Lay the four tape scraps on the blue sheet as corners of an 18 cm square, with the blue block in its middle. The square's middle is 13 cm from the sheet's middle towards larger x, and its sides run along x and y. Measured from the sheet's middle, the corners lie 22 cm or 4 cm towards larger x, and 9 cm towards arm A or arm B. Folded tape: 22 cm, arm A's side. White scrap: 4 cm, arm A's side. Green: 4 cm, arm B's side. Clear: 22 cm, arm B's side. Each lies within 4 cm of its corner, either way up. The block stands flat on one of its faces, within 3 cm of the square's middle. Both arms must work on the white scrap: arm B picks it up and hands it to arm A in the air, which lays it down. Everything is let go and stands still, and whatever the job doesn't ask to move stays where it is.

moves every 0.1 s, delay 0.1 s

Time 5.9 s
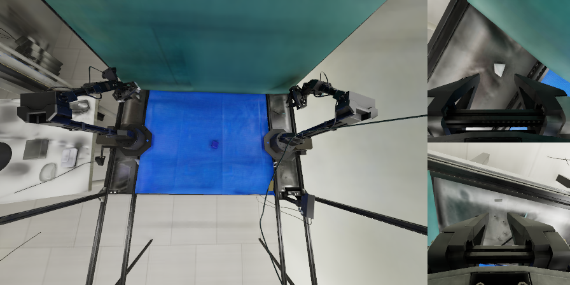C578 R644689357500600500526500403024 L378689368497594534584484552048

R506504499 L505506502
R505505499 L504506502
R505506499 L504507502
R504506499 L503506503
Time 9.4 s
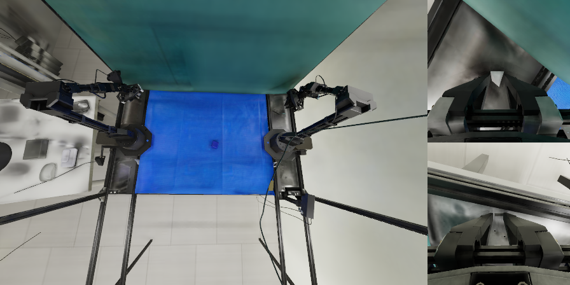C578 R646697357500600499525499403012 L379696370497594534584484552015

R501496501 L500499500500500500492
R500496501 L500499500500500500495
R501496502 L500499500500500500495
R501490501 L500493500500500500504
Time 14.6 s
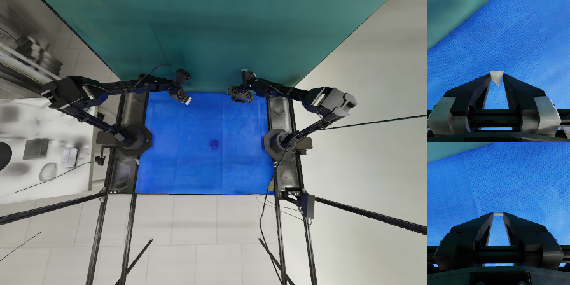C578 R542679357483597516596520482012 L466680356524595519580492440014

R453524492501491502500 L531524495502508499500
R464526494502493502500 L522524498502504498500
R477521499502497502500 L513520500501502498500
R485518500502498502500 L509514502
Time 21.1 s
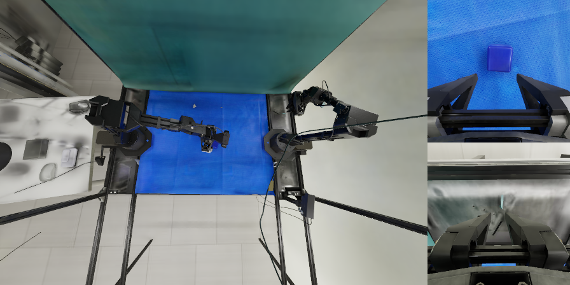C578 R640686345501600502499502400018 L507683287522597495479500402056

R501510495 L507500497499503498500
R501510496 L506502497499503498500
R500509496499502501500 L506500497
R500509496 L506500497
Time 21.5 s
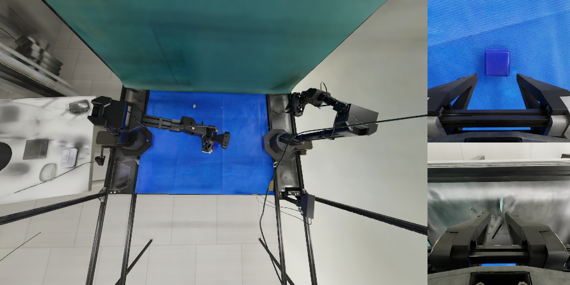C578 R640688345501600502499502400018 L509684286523597494475500403056

R500509496499503500500 L506502499
R500510495498503500500 L506502499
R500511495 L506503499
R500511495 L506502499
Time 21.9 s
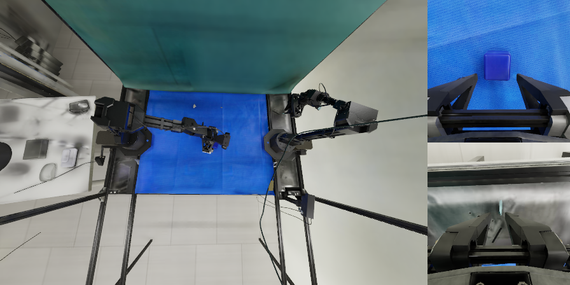C578 R640691345501600501496501400018 L509687286523597493475500403056

R500508496 L505501499
R500506497 L505500499
R500505496 L506502498
R500506496 L505503498
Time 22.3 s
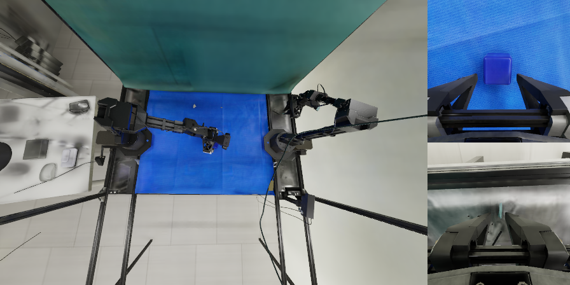C578 R640693345501600501496501400018 L510689286524597493475500403056

R500506496 L506502498
R500504496 L505499498
R500504496 L505500499
R500505495 L506501499
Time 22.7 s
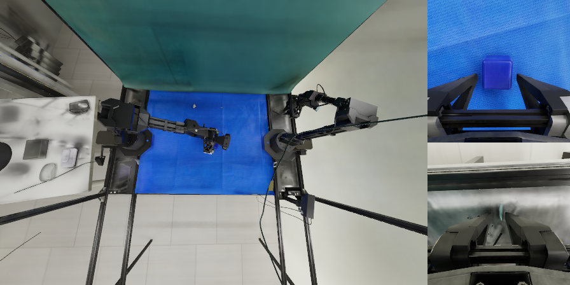C578 R640694345501600501496501400018 L510692286523597493475500403056

R500504496 L505500498
R500504497 L505496498
R500505496 L505494498
R499506496 L505494499
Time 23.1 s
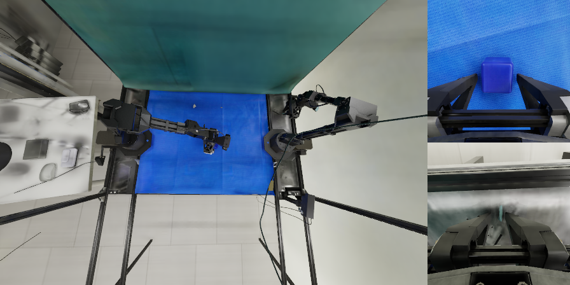C578 R640695345501600501496501400018 L511693285523597493475500403056

R500506496 L504494499
R500506496 L504495499
R500506495 L504495499
R500506495 L504495499
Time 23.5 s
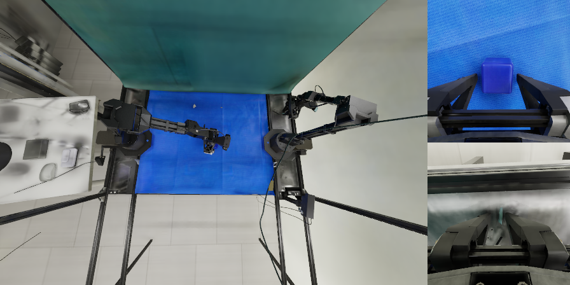C578 R640697345501600501496501400018 L511693285524597493475500403056

R500500500500500500500 L500500500500500500500
R500500500 L500500500
L501498500
L500497500
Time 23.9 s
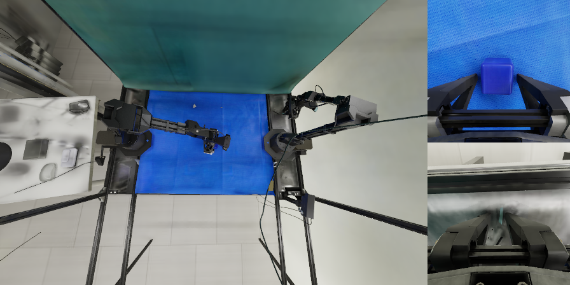C578 R640697345501600501496501400018 L511694285523597493475499403056

L501497500
R500502498 L501497499
R500503498499500500493 L501496500500500499493
R500502498499500500493 L501497500500500499493
R500502498499500500490 L501496500500500499486
R500502498499501500492 L501496499500500499486
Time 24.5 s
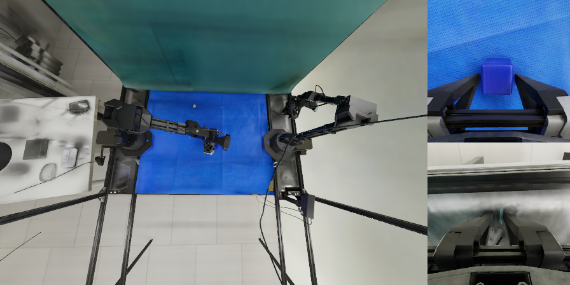C578 R640697345501600501496501400011 L511694285523597493475500403047

R500502499500501500494 L501496500500500499486
L501497500500500499489
L501497500500500499493
R500501498 L500497500500500500493
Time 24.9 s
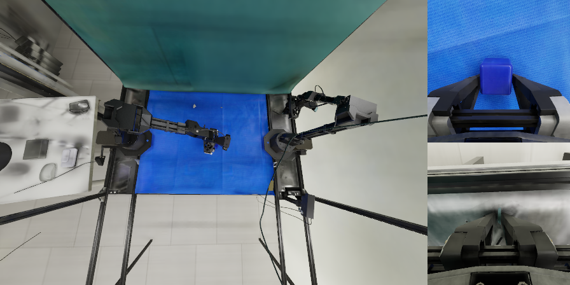C578 R640697345501600501497501400004 L511694285524597494475500403039

R500495498 L500491500500500500493
R500489498 L500485500
R500476499 L501471500
R501465501 L503458500
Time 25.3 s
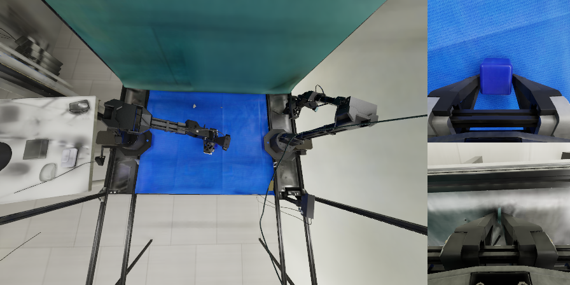C578 R640695344501600500496500400004 L510694285521598494475499403039

R501473503 L505461500500500496490
R501485503 L506472500500499496490
R502494503 L505482500500499497490
R501496503 L504485500500499497490
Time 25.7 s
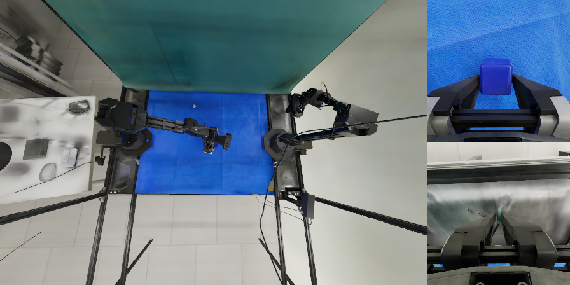C578 R639688343500600500496500400004 L510687285521598494474499403039

R501496504 L505485500500499496490
R502496503 L505485499499499496490
R501497503 L504485499499499497490
R501497503 L505485500500500497490
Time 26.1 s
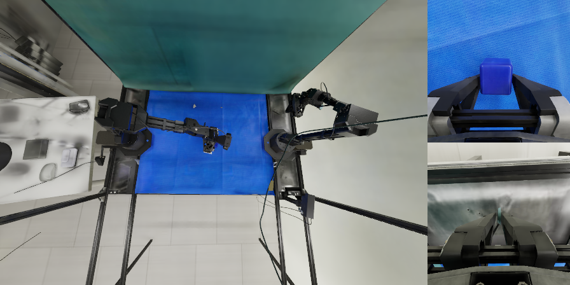C578 R639688343500600500496500400004 L510687285521598494474499403039

R502496504 L504485499500500497490
R502497503 L505485500500499496490
R501497503 L505485500500499496490
R501497503 L504486500500499497490
R501497503 L505486499500500497490
R501496503 L504485499499500497490
R501496504 L505485499500500496490
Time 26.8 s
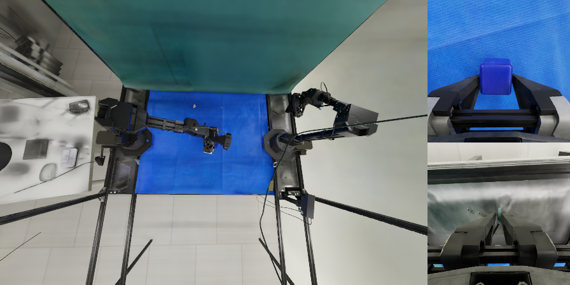C578 R640688343500600500496500400004 L510687285521598494475499403039

R501497502 L504486500500499496490
R501497502 L505485500500500496490
R501497502 L503486499
R501498502 L502487499
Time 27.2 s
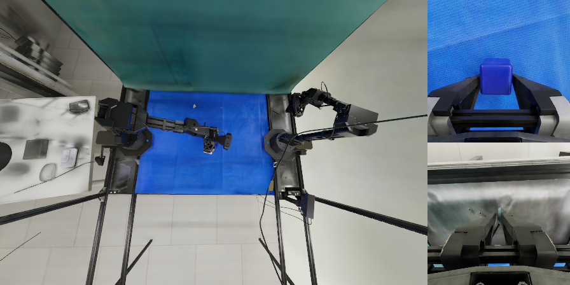C578 R640687344501600500496500400004 L510687285521598494475499403039

R501498502 L504486500500500497490
R501498502 L503486500
R501498502 L503487499
R501498501 L504486499499499497490
L504485500499499497490
R501498502 L504486500500499497490
R501499501 L504486499500500497490
R500498501 L503487499500500497490
R494490502500496500497 L501482512500498497490
R487481505500491500497 L498478524500495497490
R472478507501482500498 L492478545500492497490
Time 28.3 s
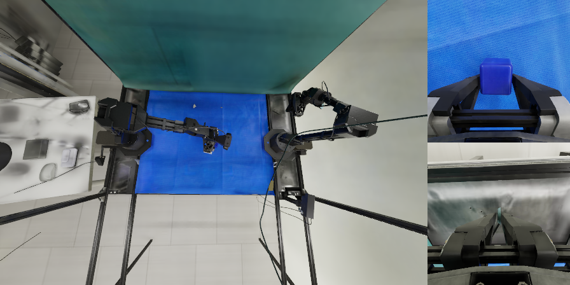C578 R639686344501600501498501400004 L510686286521598494475499403039

R461478508501475500498 L488482562500490497490
R453481507501469500498 L485488572499488497490
R450484505501467500498 L484492574499488497490
R450486503502466499498 L485497567500489498490
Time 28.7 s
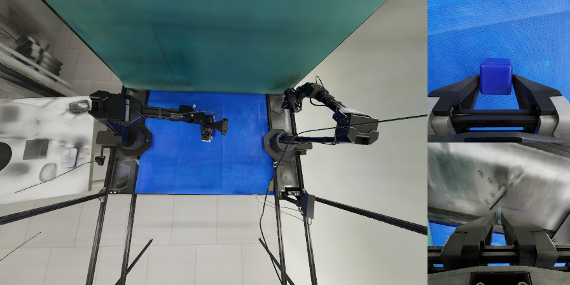C578 R626679346500600501528501404004 L506684306522597496485499401039

R450488501502466500498 L487500560500490498490
R450490498502465500498 L490505548500491498490
R451491497502466500498 L490511541500491499490
R450492495502466500498 L493516526500494499490
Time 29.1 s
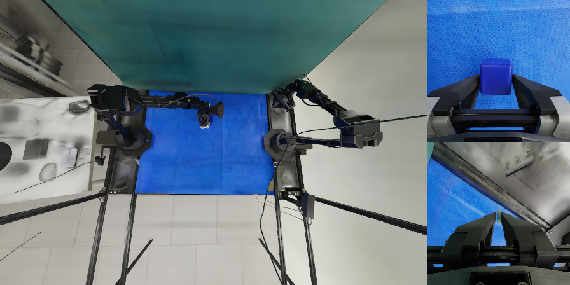C578 R608675346500600503565502424004 L502686325524597498496499400039

R450492494502466500498 L495517516500496499490
R450494492502466500498 L498510507
R451495490501466500498 L499503505
R450496488501466500498 L499498504500499500518
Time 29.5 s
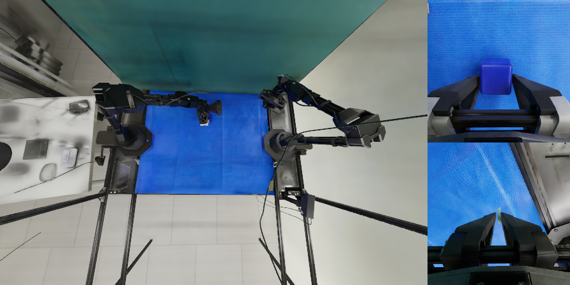C578 R591673344498600505591504458004 L501691330525597499500499400039

R449497486502466500498 L498498504499499500518
R448498483502465500498 L498498504500499500512
R448499482502465500498 L499497505
R446500480502466501498 L494478505
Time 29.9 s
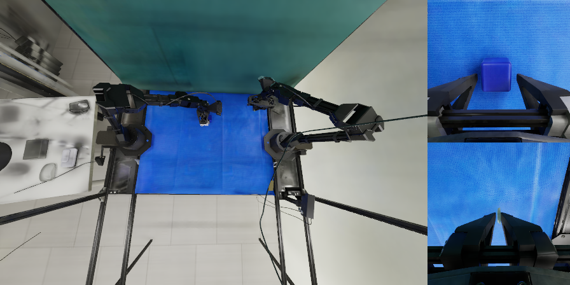C578 R574672338496600505600504499004 L501692330524597499500499400056

R446501478502467501498 L489458504
R445503474502467501498 L483448497503497495500
R444504471502467501498 L480449489506494491500
R444507468502468501498 L480459479510494480500
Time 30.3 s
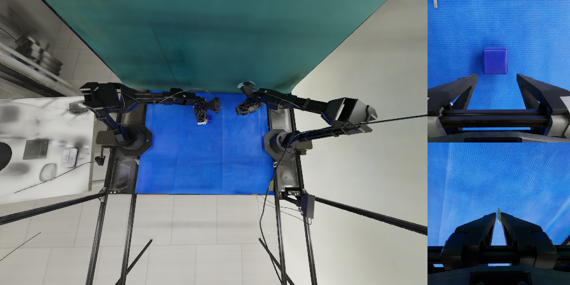C578 R555673331494600505592504540004 L496682329525597501502500400056

R445510466502470501498 L483466470512496471500
R449514466502473502498 L487471468510498464495
R452516466502475502498 L488476470507499462495
R459521470501481502498 L488480474504499461491
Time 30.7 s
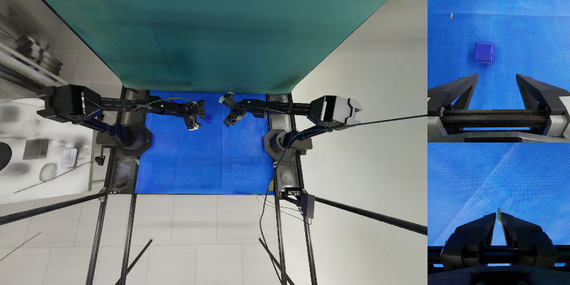C578 R537678319492600504572503569004 L491671319556582513508510401053

R466524473501486501498 L488481474502499461493
R475525480501491501498 L488482472501502461488
R482524485500493501498 L488482470501506461491
R488521492500496501498 L487484469500507463487
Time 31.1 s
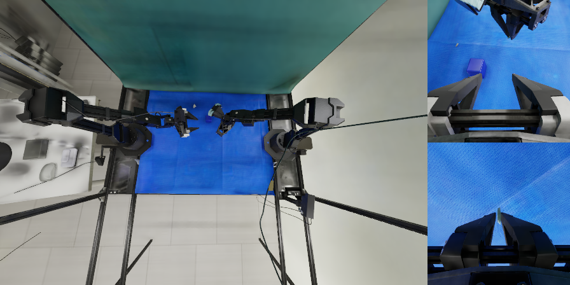C578 R527687310491600503560503580004 L487665310587547515513507401040

R492517495 L486486467498507465491
R494509498 L485487468497507470489
R496503497 L485488467497508474493
R497500497500499501516 L485491470497508485493
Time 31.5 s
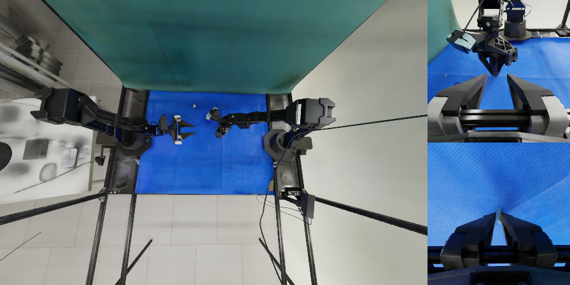C578 R525693309491600502558503581004 L484658299600507506506502400025

R497498497500499501516 L486494473498508494495
R499489498500499501511 L491499484499505500500
R500478498 L495500494
R504465486501494503500 L497501499
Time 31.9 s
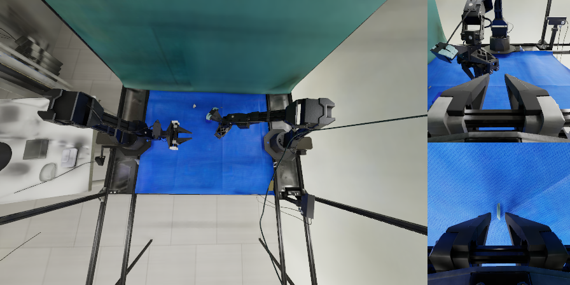C578 R525692309492600502558503581018 L480655291600497498498500400019

R506456476501489505500 L497502499
R516459457500480507500 L497502499
R529468445499475507500 L497502500
R536475439499471508500 L497502501
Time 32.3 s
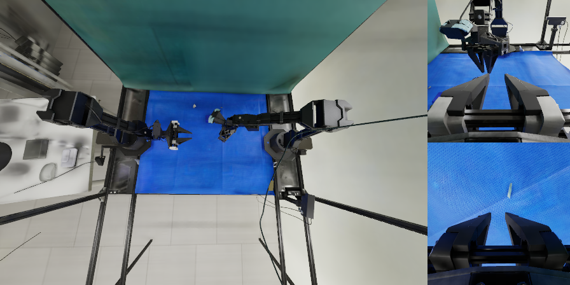C578 R528680300486599501544505589018 L480655291600497498498500400019

R541480439499469508500 L497502500
R544485441499466509500 L497503499
R548489443498464510500 L497502500
R551492447497463510500 L497502500
